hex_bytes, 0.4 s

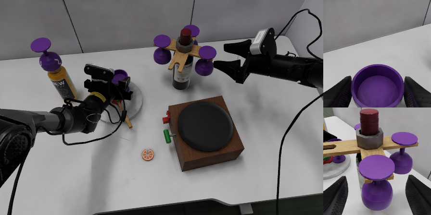R 168 502 462, -83 28 47, 49 0 87, 62. L -135 608 469, 27 41 87, 95 1 -30, 55. Camera 694, 0 86 51, 100 0 0

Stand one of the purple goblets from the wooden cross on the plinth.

8008008008008008005BD7E680E80480380B80E83E
